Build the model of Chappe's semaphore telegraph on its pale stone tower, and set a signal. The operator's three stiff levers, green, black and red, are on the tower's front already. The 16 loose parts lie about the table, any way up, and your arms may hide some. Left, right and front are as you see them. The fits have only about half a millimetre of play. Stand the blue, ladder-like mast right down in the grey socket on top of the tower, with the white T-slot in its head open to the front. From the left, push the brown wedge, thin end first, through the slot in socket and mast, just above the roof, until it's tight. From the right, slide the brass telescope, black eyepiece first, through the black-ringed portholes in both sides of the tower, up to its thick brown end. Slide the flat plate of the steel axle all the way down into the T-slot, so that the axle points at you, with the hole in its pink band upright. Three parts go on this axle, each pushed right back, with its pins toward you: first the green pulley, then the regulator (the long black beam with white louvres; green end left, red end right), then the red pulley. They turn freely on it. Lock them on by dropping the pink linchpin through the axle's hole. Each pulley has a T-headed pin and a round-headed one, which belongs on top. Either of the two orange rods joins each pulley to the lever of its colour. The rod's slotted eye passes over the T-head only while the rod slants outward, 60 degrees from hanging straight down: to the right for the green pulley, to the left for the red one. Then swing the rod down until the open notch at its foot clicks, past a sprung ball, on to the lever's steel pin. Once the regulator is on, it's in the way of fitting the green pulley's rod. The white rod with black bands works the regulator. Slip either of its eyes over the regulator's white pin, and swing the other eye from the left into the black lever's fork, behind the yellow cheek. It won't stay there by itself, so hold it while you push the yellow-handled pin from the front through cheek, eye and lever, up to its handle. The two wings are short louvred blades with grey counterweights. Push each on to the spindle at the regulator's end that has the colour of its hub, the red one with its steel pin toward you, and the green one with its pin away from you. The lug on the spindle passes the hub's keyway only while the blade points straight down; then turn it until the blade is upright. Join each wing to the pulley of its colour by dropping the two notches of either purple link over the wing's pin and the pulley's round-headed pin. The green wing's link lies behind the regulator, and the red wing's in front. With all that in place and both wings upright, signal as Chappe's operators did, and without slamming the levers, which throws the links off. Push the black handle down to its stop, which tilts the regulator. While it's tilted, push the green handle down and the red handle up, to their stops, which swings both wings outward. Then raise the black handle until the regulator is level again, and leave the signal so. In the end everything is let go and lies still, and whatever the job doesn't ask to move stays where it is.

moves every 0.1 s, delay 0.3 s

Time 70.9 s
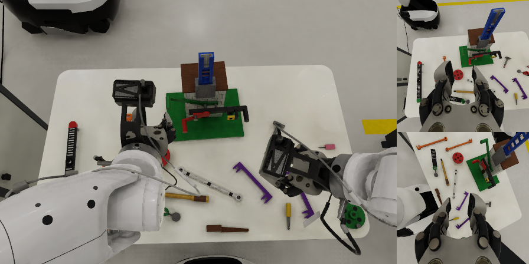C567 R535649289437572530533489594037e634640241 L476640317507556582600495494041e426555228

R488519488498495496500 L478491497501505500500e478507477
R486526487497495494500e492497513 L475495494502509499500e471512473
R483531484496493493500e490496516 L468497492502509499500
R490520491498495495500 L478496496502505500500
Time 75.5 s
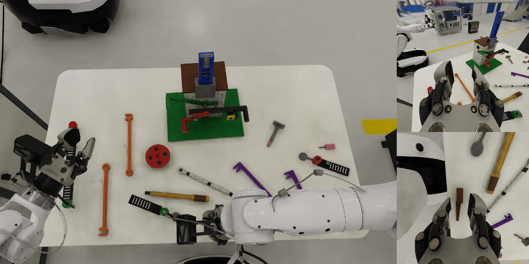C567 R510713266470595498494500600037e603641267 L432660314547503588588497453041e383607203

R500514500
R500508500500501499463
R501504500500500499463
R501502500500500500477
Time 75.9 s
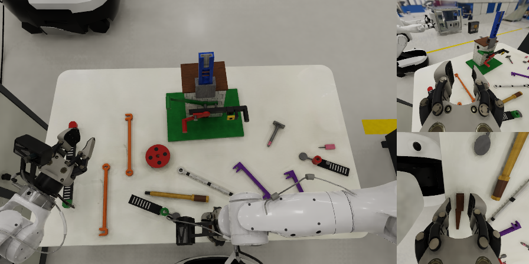C567 R509721266470595498494500600037e602644267 L432660314547503588588497453041e383607203

R501502501500500500485
R501502501500500500485
R501502500500500499485
R501495500
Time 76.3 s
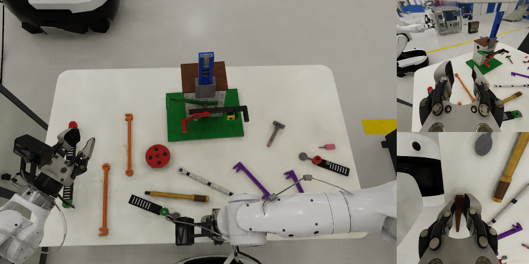C567 R509722266470595498494500600016e601644267 L432660314547503588588497453041e383607203

R501488500
R500478501
R500473502
R500477502
R499483502
R500491501
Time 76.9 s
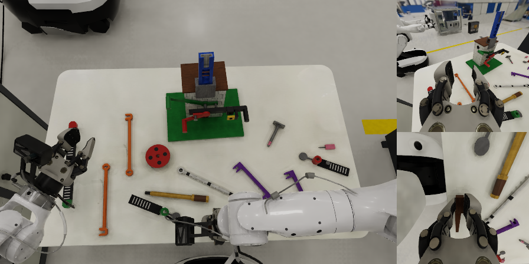C567 R509716265471596497494501600016e602643267 L432660314547503588588497453041e383607203

R500496501
hold
hold
hold
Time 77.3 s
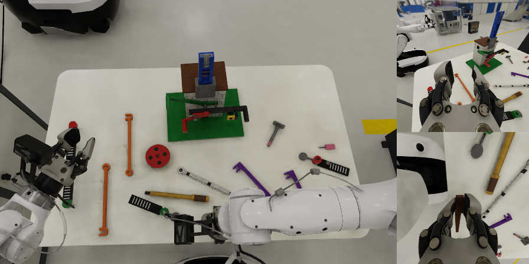C567 R509711266471596498494501600016e602640268 L432660314547503588588497453041e383606203

R499495501502500503490 L493497502501501500500
R498492502505500506490 L486494503500503500500
R495484509511499505490 L476491505500505501500
R492478513516499503490 L471489506501507501500
R488476519517499501490 L475492505501505501500
R486477521515499500490 L483495504
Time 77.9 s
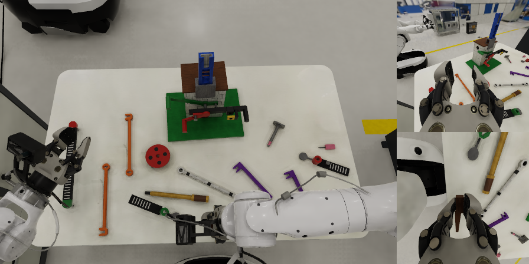C567 R509709267466594503494495600016e604639268 L429658314551502586586496449041e383605204

R488480520513500500490 L490497503
R487482522512501500490 L495498502
R485482525512501500490 L499498501e501496504
R485481529512501500490 Le501496503
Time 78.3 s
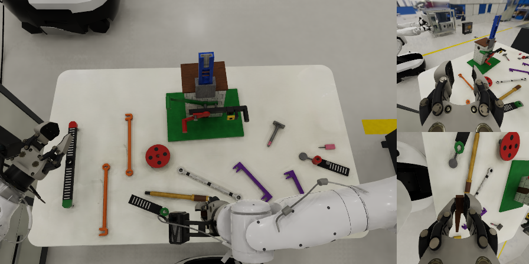C567 R504700275464590524494472596016e601636270 L420655315556502583583497444041e384602204

R491487519508501500490e488483508
R490488520508501500490e486482508
R486487525510500499490
R483484531511501499490
